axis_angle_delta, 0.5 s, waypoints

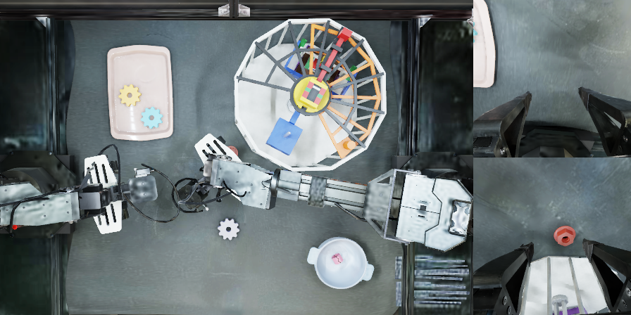R 80 6 45, 4 -4 -100, 77 63 0, 59. L 22 250 85, 2 -10 -99, -98 -20 0, 60. Camera 113 0 897, -3 -1 -100, 0 -100 1

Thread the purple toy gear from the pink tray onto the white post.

right position: -11.9 -0.2 2.2; rotation: 0.55 0.49 0.68 8.3; gripper: 6.0
left position: 0.0 -0.3 0.0; rotation: -0.67 0.74 -0.05 0.1; gripper: 6.0
